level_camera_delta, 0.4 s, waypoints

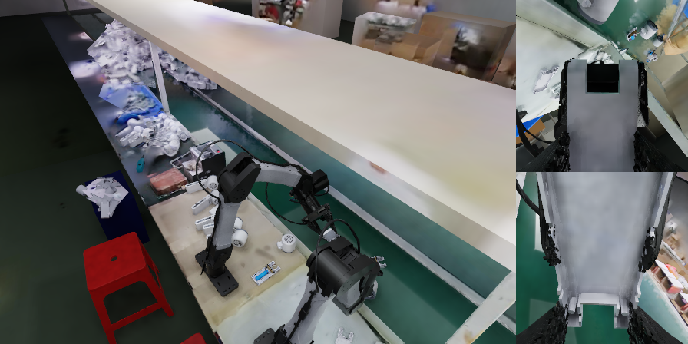R 270 799 633, -19 5 98, 76 -62 18, 40. L 241 762 638, 50 46 -74, 78 -61 15, 40. Camera 931, 0 61 79, 100 0 0

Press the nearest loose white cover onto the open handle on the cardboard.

R500500500500500500524 L500500500500500500460
